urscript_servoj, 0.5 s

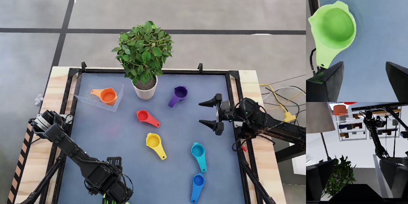R joints -21 7 0 2 -16 4, 44 -216 180, 9 99 -9, -99 10 9, 80. L joints -40 116 100 -68 0 139, -260 138 129, -6 -10 -99, 100 2 -7, 50. Camera -314 1 1035, 43 0 -90, 2 -100 1
servoj([-0.3701, 0.1252, -0.0004, 0.0381, -0.2738, 0.0618]) # right
rq_move(0) # right
servoj([-0.6896, 2.0300, 1.7394, -1.1830, 0.0006, 2.4322]) # left
rq_move(97) # left

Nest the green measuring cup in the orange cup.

servoj([-0.7996, 2.3354, 2.1105, -1.2001, -0.0481, 2.7516]) # left
rq_move(95) # left
